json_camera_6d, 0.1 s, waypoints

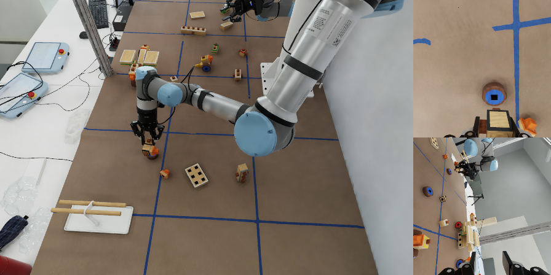R 86 -628 1333, -87 47 -16, -25 -68 -69, 45. L -246 23 1108, -8 84 54, 98 16 -11, 43. Camera 1007, 0 -58 -82
{"right": {"position": [0.086, -0.628, 1.333], "rotation": [0.432, 0.556, -0.710, -0.250, -0.682, -0.687], "gripper": 0.045}, "left": {"position": [-0.246, 0.023, 1.108], "rotation": [0.181, -0.522, 0.834, 0.980, 0.164, -0.111], "gripper": 0.043}}

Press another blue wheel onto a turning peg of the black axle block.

{"right": {"position": [0.086, -0.629, 1.333], "rotation": [0.434, 0.558, -0.708, -0.252, -0.679, -0.690], "gripper": 0.046}, "left": {"position": [-0.249, 0.030, 1.111], "rotation": [0.196, -0.519, 0.832, 0.977, 0.179, -0.119], "gripper": 0.003}}
